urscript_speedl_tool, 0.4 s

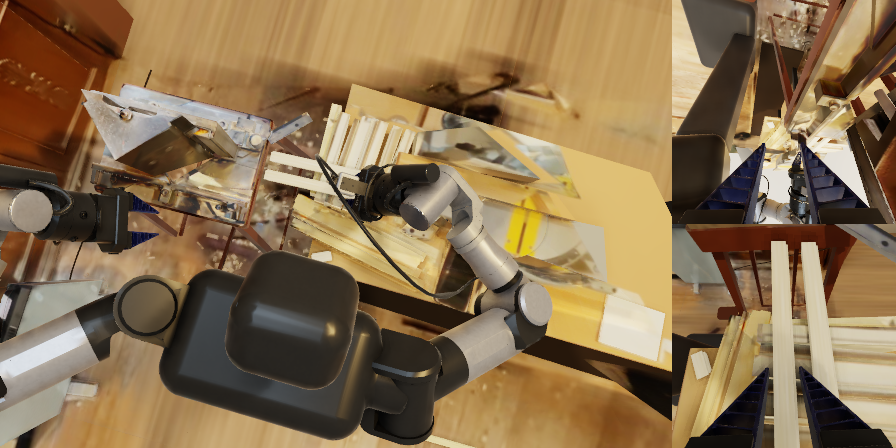R 25 1205 160, -61 78 13, 22 0 98, 36. L -363 1074 79, 47 88 -1, 1 0 100, 42. Camera 1312, 0 100 7, 100 0 0

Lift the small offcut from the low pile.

speedl(in_tool([0.020, -0.011, -0.030, 0.01, -0.02, -0.01]), a=5) # right
rq_move(165) # right
speedl(in_tool([0.000, 0.000, 0.000, 0.00, 0.00, 0.00]), a=5) # left
rq_move(149) # left
